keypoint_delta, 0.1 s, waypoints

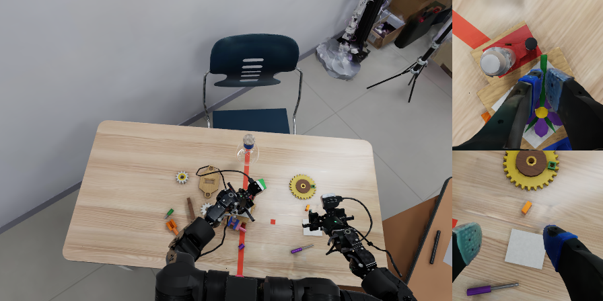R 327 1087 303, -11 76 64, 99 0 16, 49. L 98 1197 366, 42 88 23, 53 -3 -85, 4. Camera 1249, 1 90 44, 100 -1 0

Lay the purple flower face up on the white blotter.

R499501499495501498504501500 L501500499496501504501501496
